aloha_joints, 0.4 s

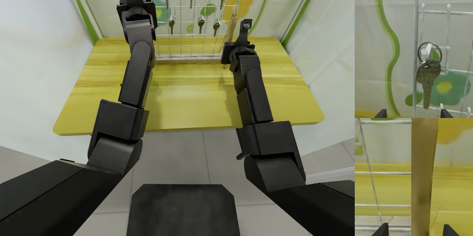R joints -27 2 7 -80 -3 -6 31, 745 -181 117, 97 1 -25, 1 -100 1, 40. L joints 35 4 -14 85 -8 24 -33, 752 155 256, 98 20 0, 20 -98 1, 38. Torso joints 100. Base. Camera 217 23 465, 50 1 -87, 1 -100 -1
[0.618, 0.062, -0.251, 1.479, -0.146, 0.427, -0.570, 0.38, -0.475, 0.033, 0.116, -1.391, -0.052, -0.096, 0.541, 0.40, 0.100, 0.000, 0.000, 0.000]

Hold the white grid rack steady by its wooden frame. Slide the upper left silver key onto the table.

[0.669, 0.068, -0.255, 1.374, -0.142, 0.440, -0.519, 0.34, -0.530, 0.033, 0.115, -1.288, -0.056, -0.091, 0.497, 0.40, 0.100, 0.000, 0.000, 0.000]
